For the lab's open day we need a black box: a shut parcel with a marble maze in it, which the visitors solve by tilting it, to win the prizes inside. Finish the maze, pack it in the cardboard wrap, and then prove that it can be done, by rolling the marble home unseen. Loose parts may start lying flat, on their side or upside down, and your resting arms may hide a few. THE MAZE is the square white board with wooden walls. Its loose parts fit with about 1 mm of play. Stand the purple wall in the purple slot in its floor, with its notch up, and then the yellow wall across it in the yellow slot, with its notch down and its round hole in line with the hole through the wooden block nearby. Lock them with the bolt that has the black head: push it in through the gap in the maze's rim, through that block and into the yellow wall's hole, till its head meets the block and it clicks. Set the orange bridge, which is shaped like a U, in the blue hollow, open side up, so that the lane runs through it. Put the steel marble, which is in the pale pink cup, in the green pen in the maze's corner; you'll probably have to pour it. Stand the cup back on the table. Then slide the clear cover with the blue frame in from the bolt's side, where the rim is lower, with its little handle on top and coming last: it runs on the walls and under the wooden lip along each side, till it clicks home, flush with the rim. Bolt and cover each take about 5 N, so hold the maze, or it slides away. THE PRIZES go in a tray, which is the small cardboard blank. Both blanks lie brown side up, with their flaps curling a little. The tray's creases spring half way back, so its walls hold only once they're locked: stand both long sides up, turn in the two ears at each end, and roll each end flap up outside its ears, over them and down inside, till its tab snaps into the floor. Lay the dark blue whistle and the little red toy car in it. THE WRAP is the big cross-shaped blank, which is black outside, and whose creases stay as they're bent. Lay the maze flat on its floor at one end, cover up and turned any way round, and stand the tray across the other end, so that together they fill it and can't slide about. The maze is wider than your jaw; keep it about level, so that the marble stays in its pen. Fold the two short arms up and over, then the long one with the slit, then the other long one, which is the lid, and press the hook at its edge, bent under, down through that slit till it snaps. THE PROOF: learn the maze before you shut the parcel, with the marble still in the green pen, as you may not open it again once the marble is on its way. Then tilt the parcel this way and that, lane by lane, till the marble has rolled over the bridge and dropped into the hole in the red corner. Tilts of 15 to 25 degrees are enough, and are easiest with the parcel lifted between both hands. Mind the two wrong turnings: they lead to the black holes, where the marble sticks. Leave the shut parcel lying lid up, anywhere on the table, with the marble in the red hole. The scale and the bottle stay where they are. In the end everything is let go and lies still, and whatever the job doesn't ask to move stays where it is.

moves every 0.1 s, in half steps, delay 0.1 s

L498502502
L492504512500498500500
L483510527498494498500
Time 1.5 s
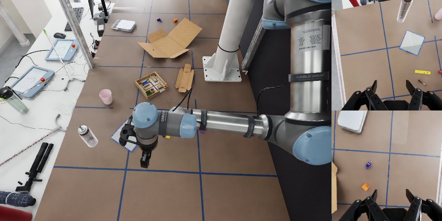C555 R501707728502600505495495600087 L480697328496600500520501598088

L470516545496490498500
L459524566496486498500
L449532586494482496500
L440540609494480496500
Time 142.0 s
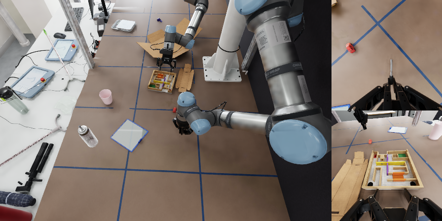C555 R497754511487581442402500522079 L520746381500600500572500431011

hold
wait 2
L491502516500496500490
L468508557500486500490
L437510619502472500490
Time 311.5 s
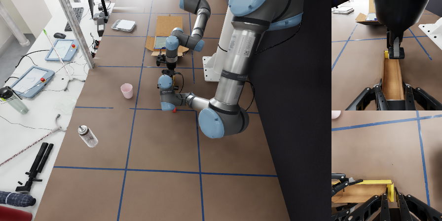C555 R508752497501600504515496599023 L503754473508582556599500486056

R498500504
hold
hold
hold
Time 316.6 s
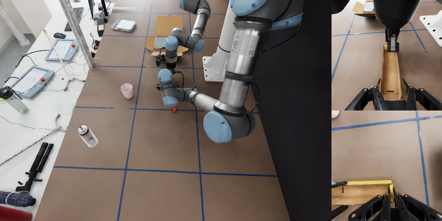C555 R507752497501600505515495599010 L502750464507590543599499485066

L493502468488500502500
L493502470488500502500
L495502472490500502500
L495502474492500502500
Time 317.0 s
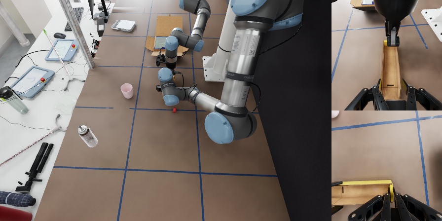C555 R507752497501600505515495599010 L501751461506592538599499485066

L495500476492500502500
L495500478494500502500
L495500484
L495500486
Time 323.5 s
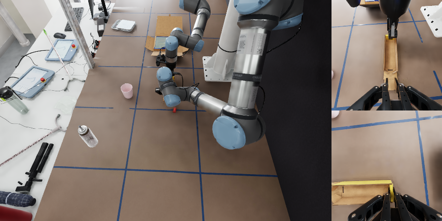C555 R507752497501600505515495599010 L499743449505594534599500487023

L497502484493460486500
L497502480493448482500
L497500476491438480500
L495500474491428476500
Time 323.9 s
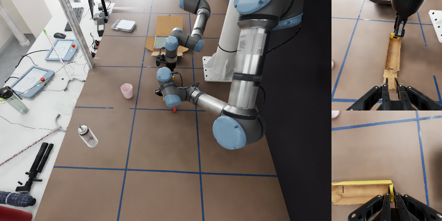C555 R507752497501600505515495599010 L499744448505594532600494503023

L495500470489420476500
L493502468489412474500
L493502466489408474500
L493502464487404473500
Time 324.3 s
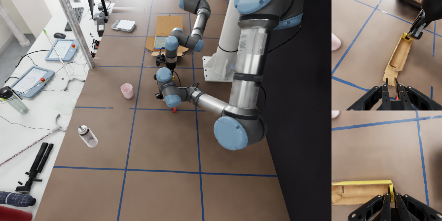C555 R507752497501600505515495599010 L499745444504595530593485534023

L494500462487404475500
L494500462487404475500
L495500464487406477500
L495500464489410478500
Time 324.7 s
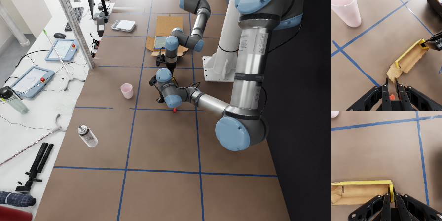C555 R507752497501600505515495599010 L498745440504596526570479568023

L495500466489414480500
L495500468491420482500
L495498472491428484500
L495498476491438486500
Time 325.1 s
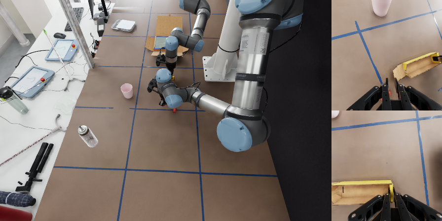C555 R507752497501600505515495599010 L498745437503597523539478589023

L497498480494450488500
L497498484496464492500
L498498488498478496500
L498498492498488498500
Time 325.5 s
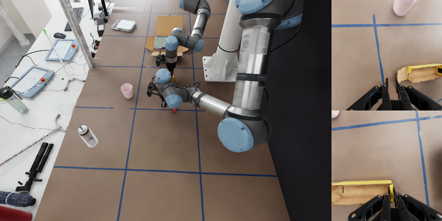C555 R507752497501600505515495599010 L497746434503598521517479596023

L500496496498494498500
L498496496
L498496498
L498496498
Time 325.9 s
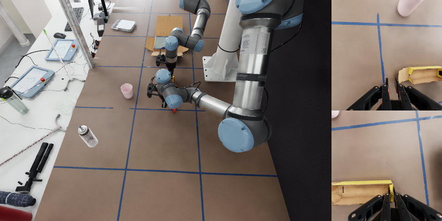C555 R507752497501600505515495599010 L497746434503598520513479597023

hold
hold
hold
L500512502498500502500
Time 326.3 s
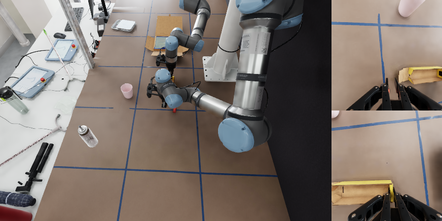C555 R507752497501600505515495599010 L497745433503598520513480597023

L500522502496500502500
L500534500492500502500
L502544500490500500500
L502544498492500500500
L504542498494500500500
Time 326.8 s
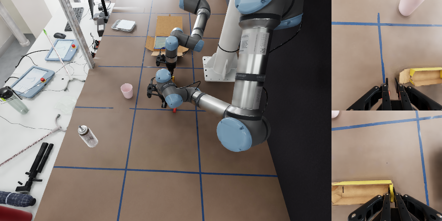C555 R507752497501600505515495599010 L497747434502598518513481597023

L504534502
L504526504
L504518510
L504512512
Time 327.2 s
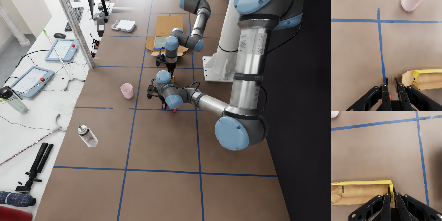C555 R507752497501600505515495599010 L497752434502599516513484598023

L505506516504500500500
L505502518508500498500
L505496520518500497500
L505492524524500497500
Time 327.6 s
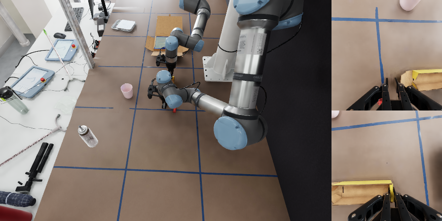C555 R507752497501600505515495599010 L497752436502598517513483598023

L503494524524500497500
L505498524520500497500
L505502524518500497500
L505506526516500497500
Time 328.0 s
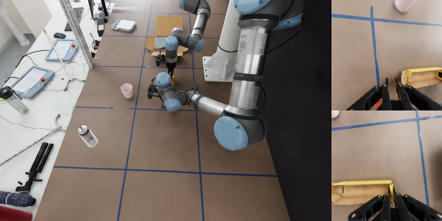C555 R507752497501600505515495599010 L498751439504596526513473595023

L505504532522500497500
L505502536528500495500
L508496538540500494500
L508490540548500492500
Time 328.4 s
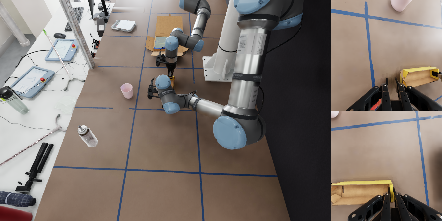C555 R507752497501600505515495599010 L498751443505594535513465593023

L507484536544500494500
L507478532536500495500
L507476530526500497500
L505476530520500497500
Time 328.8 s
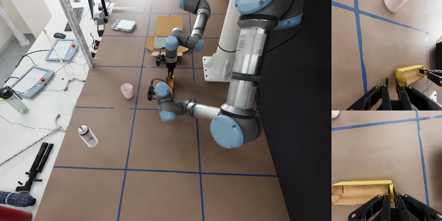C555 R507752497501600505515495599010 L499750447507587550512450586023

L505482532512500498500
L505488532508500498500
L505494526
L505500526
